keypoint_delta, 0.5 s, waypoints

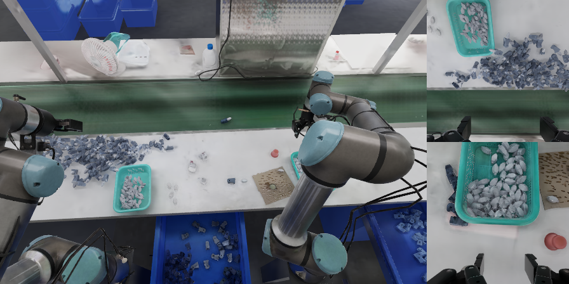R 437 936 652, -1 98 -21, -98 -5 -20, 56. L -467 618 450, -1 88 48, -100 1 -4, 87. Camera 1047, 1 84 55, 100 -1 0

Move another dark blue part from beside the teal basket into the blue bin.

R612498503486495464495502524 L500500500495500500504500500
